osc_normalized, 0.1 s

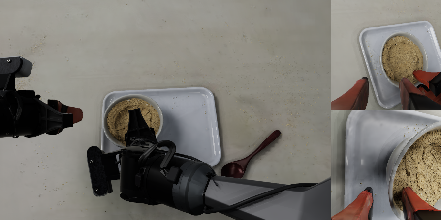R 252 46 55, 44 5 -90, 88 17 44, 32. L 294 176 146, 37 -53 -76, -31 -84 44, 31. Camera 64 9 642, 42 -2 -91, -4 -100 0

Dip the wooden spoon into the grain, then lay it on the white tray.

[-0.039, -0.034, 0.082, -0.021, 0.012, 0.010, 0.33, 0.000, 0.000, 0.000, 0.000, 0.000, 0.000, 0.37]
